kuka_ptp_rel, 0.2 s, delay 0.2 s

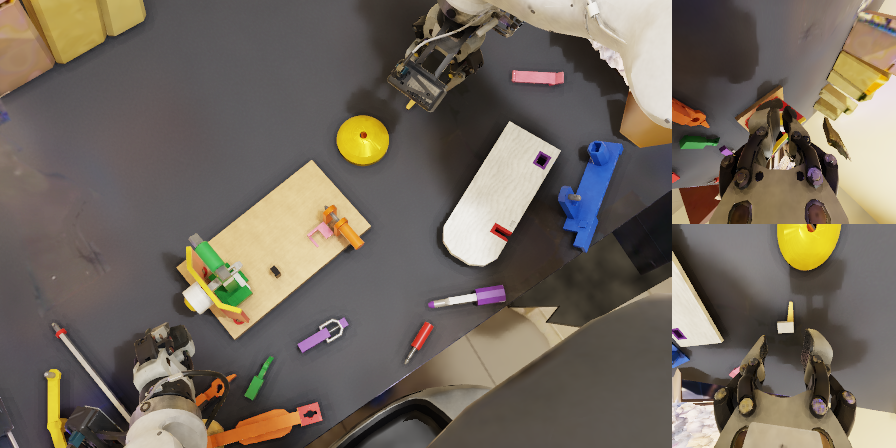R joints 15 -64 -64 -44 -67 -53 -36, 523 -337 69, -4 20 -98, 96 29 2, 49. L joints 3 -38 33 -120 -107 -18 46, 420 162 94, 70 -20 -68, 71 6 71, 0. Camera 208 46 1001, 22 -15 -96, -56 -83 0

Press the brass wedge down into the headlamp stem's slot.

R: PTP_REL {A1 -0.87, A2 -0.77, A3 -1.15, A4 1.92, A5 -0.87, A6 0.24, A7 -1.53}
R: GRIP(49.6)
